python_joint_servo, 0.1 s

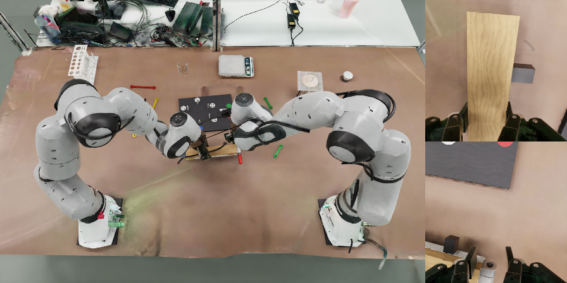R joints 65 21 -13 -128 7 148 31, 329 -89 58, 3 0 -100, 31 -95 1, 42. L joints -43 24 -17 -140 -14 179 -142, 281 54 32, 7 -31 -95, 99 16 3, 46. Camera -300 28 1286, 45 0 -89, 0 -100 0
right.servo_j([1.143, 0.364, -0.221, -2.232, 0.122, 2.589, 0.546])
right.gripper.move(0.042)
left.servo_j([-0.745, 0.411, -0.300, -2.448, -0.237, 3.132, -2.475])
left.gripper.move(0.046)

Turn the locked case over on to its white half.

right.servo_j([1.136, 0.364, -0.225, -2.233, 0.121, 2.589, 0.544])
left.servo_j([-0.742, 0.411, -0.299, -2.448, -0.251, 3.137, -2.493])
left.gripper.move(0.005)
